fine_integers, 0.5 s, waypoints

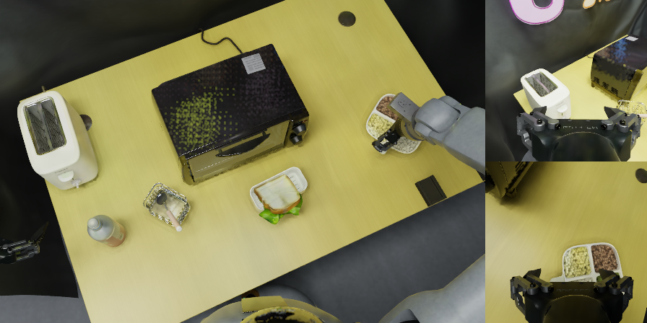R 527 -386 101, 34 5 -94, 69 -69 21, 102. L 305 476 317, 77 -28 -57, -36 -93 -3, 102. Camera 84 35 1249, 31 -2 -95, -7 -100 0
52659,-38591,10055,27648,11965,5145,10180,30543,47551,31670,26197,-5147,13733,10180

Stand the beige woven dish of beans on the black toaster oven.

53020,-38876,10037,27617,12021,4915,10006,30543,47551,31670,26197,-5147,13733,10180
